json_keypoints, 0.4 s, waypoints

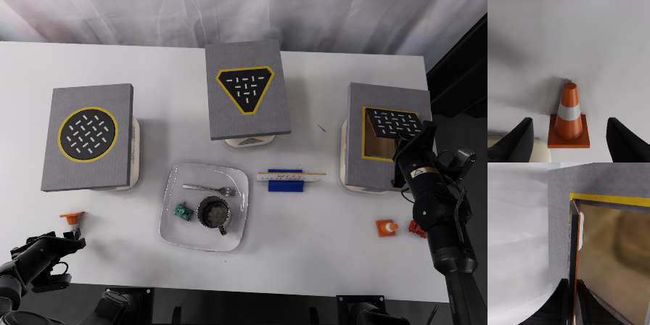R 408 -340 223, 83 -7 -55, -55 6 -84, 5. L 171 477 56, 47 9 -88, -17 99 1, 58. Camera 148 3 859, 29 2 -96, 4 -100 -1
{"right": {"points": [308.2, -331.2, 288.6, 415.0, -340.6, 233.2, 401.4, -339.2, 212.4]}, "left": {"points": [114.8, 466.8, 161.9, 164.2, 515.7, 56.6, 177.6, 438.8, 56.1]}}

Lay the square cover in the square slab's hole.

{"right": {"points": [310.6, -332.9, 285.2, 419.8, -342.2, 232.4, 396.9, -339.9, 199.7]}, "left": {"points": [114.6, 466.8, 161.9, 164.2, 515.0, 56.5, 177.3, 439.4, 56.1]}}
